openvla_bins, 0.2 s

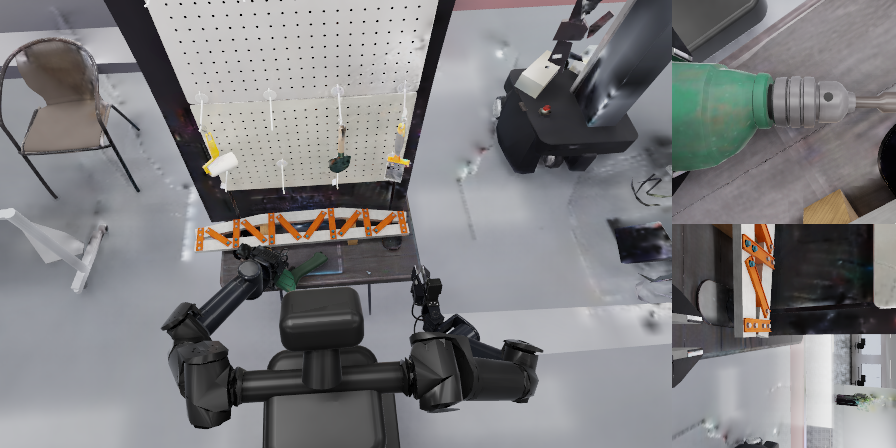R 288 162 1437, -7 -71 70, 100 -7 3, 19. L -208 196 1516, 7 42 91, 47 -81 34, 71. Camera 1452, -1 -49 -87

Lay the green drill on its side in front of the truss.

128 128 128 128 128 128 47 128 129 130 128 128 128 72
